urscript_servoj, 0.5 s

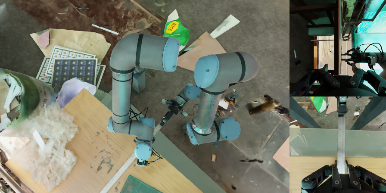R joints 122 -70 116 -136 -90 33, 367 56 795, -1 -1 -100, 1 100 -1, 30. L joints -41 -56 147 -100 -42 -83, 204 56 781, 99 0 -10, 10 0 100, 88. Camera 285 -5 1968, -13 -11 -99, -65 76 0
servoj([2.1318, -1.2165, 2.0258, -2.3677, -1.5650, 0.5792]) # right
rq_move(166) # right
servoj([-0.7175, -0.9716, 2.5629, -1.7427, -0.7245, -1.4417]) # left
rq_move(0) # left

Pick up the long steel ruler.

servoj([2.1344, -1.2215, 2.0303, -2.3706, -1.5649, 0.5838]) # right
rq_move(52) # right
servoj([-0.7185, -0.9162, 2.5352, -1.6855, -0.7209, -1.5093]) # left
